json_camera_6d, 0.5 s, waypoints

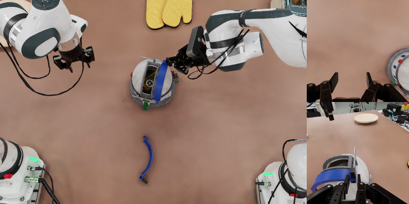R 72 -162 1038, -77 6 64, 26 -88 39, 21. L -282 -133 995, 0 36 93, 95 -28 11, 65. Camera 1090, 0 -38 -92
{"right": {"position": [0.072, -0.162, 1.038], "rotation": [-0.586, -0.465, -0.664, 0.260, -0.883, 0.390], "gripper": 0.021}, "left": {"position": [-0.282, -0.133, 0.995], "rotation": [-0.299, -0.889, 0.346, 0.954, -0.277, 0.113], "gripper": 0.065}}

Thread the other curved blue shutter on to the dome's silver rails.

{"right": {"position": [0.111, -0.149, 0.989], "rotation": [-0.587, -0.468, -0.661, 0.269, -0.883, 0.386], "gripper": 0.021}, "left": {"position": [-0.282, -0.133, 0.995], "rotation": [-0.300, -0.889, 0.347, 0.954, -0.278, 0.113], "gripper": 0.065}}
